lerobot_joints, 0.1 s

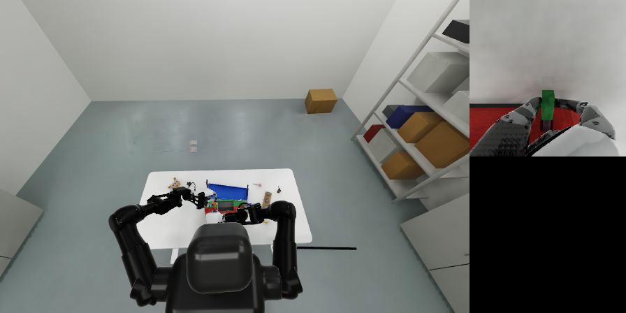R joints 89 -8 -22 92 -123 -1 1, 315 48 44, 18 3 -98, -5 100 2, 13, tips -1 129 191, -1 165 211, -15 121 160, -37 126 155, -59 132 151. L joints -95 35 24 -86 50 -6 -7, 400 47 151, -34 -53 -78, 84 -54 0, 14, tips 6 110 200, 7 160 212, 18 115 159, 40 119 155, 62 123 151. Camera -51 -45 1141, 63 -3 -77, -3 -100 2
{"right_j1.pos": 88.7, "right_j2.pos": -8.5, "right_j3.pos": -21.6, "right_j4.pos": 92.3, "right_j5.pos": -122.9, "right_j6.pos": -1.2, "right_j7.pos": 1.3, "right_grip.pos": 14, "right_thumb_x.pos": -0.5, "right_thumb_y.pos": 129.5, "right_thumb_z.pos": 191.0, "right_index_x.pos": -0.8, "right_index_y.pos": 165.1, "right_index_z.pos": 210.7, "right_middle_x.pos": -15.5, "right_middle_y.pos": 120.6, "right_middle_z.pos": 159.5, "right_ring_x.pos": -37.0, "right_ring_y.pos": 126.3, "right_ring_z.pos": 154.5, "right_little_x.pos": -58.5, "right_little_y.pos": 132.4, "right_little_z.pos": 150.6, "left_j1.pos": -95.0, "left_j2.pos": 35.2, "left_j3.pos": 23.8, "left_j4.pos": -85.5, "left_j5.pos": 49.7, "left_j6.pos": -5.7, "left_j7.pos": -7.4, "left_grip.pos": 14, "left_thumb_x.pos": 6.1, "left_thumb_y.pos": 110.2, "left_thumb_z.pos": 199.7, "left_index_x.pos": 7.3, "left_index_y.pos": 159.9, "left_index_z.pos": 212.3, "left_middle_x.pos": 18.3, "left_middle_y.pos": 114.7, "left_middle_z.pos": 159.2, "left_ring_x.pos": 40.5, "left_ring_y.pos": 119.3, "left_ring_z.pos": 155.1, "left_little_x.pos": 62.3, "left_little_y.pos": 123.2, "left_little_z.pos": 151.1}

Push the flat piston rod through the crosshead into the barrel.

{"right_j1.pos": 88.6, "right_j2.pos": -8.5, "right_j3.pos": -21.5, "right_j4.pos": 92.3, "right_j5.pos": -123.0, "right_j6.pos": -1.1, "right_j7.pos": 1.4, "right_grip.pos": 0, "right_thumb_x.pos": -0.6, "right_thumb_y.pos": 129.4, "right_thumb_z.pos": 191.0, "right_index_x.pos": -0.9, "right_index_y.pos": 164.4, "right_index_z.pos": 210.7, "right_middle_x.pos": -15.5, "right_middle_y.pos": 120.6, "right_middle_z.pos": 159.5, "right_ring_x.pos": -37.0, "right_ring_y.pos": 126.3, "right_ring_z.pos": 154.5, "right_little_x.pos": -58.5, "right_little_y.pos": 132.4, "right_little_z.pos": 150.6, "left_j1.pos": -95.1, "left_j2.pos": 35.5, "left_j3.pos": 23.7, "left_j4.pos": -85.7, "left_j5.pos": 49.8, "left_j6.pos": -5.2, "left_j7.pos": -7.0, "left_grip.pos": 0, "left_thumb_x.pos": 6.0, "left_thumb_y.pos": 110.1, "left_thumb_z.pos": 199.7, "left_index_x.pos": 7.3, "left_index_y.pos": 159.7, "left_index_z.pos": 212.2, "left_middle_x.pos": 18.3, "left_middle_y.pos": 114.7, "left_middle_z.pos": 159.2, "left_ring_x.pos": 40.5, "left_ring_y.pos": 119.3, "left_ring_z.pos": 155.1, "left_little_x.pos": 62.3, "left_little_y.pos": 123.2, "left_little_z.pos": 151.1}
